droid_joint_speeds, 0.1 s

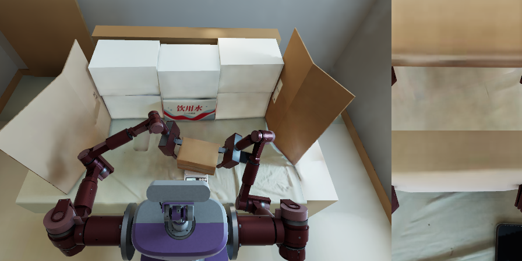R joints 128 -95 -80 -104 24 136 -64, 419 -189 127, 9 44 -89, 98 -21 -1, 92. L joints 20 83 -25 -85 -78 91 31, 472 37 124, -7 -34 -94, -98 21 0, 92. Camera -154 -27 1245, 56 -3 -83, -1 -100 3

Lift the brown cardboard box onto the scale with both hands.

[-0.03, 0.18, -0.16, -0.06, 0.30, -0.05, 0.29, 0.00, 0.01, -0.02, 0.00, -0.03, 0.00, 0.00, 0.01, 0.00]
